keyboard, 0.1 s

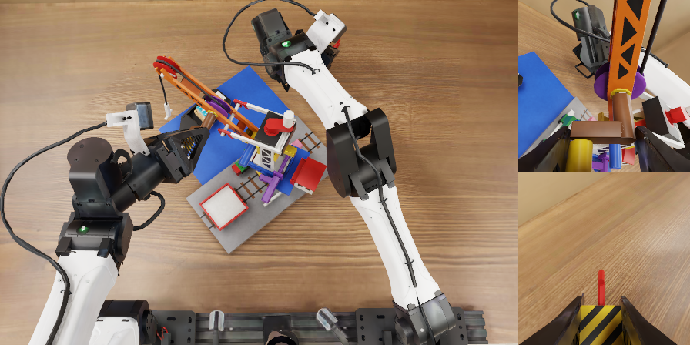R 151 842 565, 66 53 53, 64 -2 -77, 26. L -115 661 281, 65 28 70, 61 -74 -28, 45. Camera 890, -1 95 31, 100 1 0

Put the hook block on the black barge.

R> x26 L> z13
